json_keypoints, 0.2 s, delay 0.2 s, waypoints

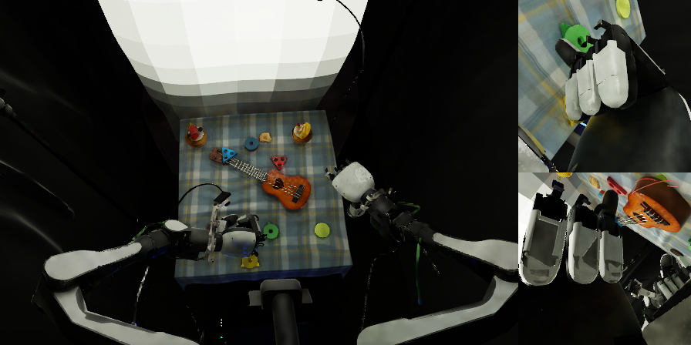R 403 -220 67, 2 42 -91, -87 -44 -22, 93, tips 37 135 71, 40 13 87, 26 79 3, 39 82 -12, 57 74 -22. L 335 63 47, 49 -17 -85, -38 -93 -3, 44, tips 22 -107 82, 23 -41 88, 19 -76 14, 35 -76 4, 52 -75 -7. Camera 71 33 1095, 37 -2 -93, -6 -100 -1
{"right": {"points": [400.9, -269.8, 176.4, 452.3, -194.9, 79.7, 353.9, -244.5, 55.0], "thumb": [36.5, 135.3, 71.1], "index": [39.6, 13.4, 87.2], "middle": [25.9, 79.4, 3.4], "ring": [39.2, 82.0, -12.1], "little": [56.6, 73.7, -21.7]}, "left": {"points": [276.1, 83.4, 149.1, 323.4, 33.2, 45.8, 347.5, 92.4, 47.9], "thumb": [22.1, -106.9, 81.8], "index": [23.2, -41.1, 87.7], "middle": [18.7, -76.0, 14.2], "ring": [35.1, -75.5, 3.6], "little": [51.8, -75.0, -7.0]}}

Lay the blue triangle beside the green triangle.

{"right": {"points": [400.9, -269.8, 176.4, 452.4, -194.9, 79.8, 353.9, -244.5, 55.0]}, "left": {"points": [286.3, 84.8, 153.8, 331.3, 29.3, 50.3, 359.5, 98.9, 52.5], "thumb": [22.1, -107.1, 81.8], "index": [23.1, -40.7, 87.8]}}
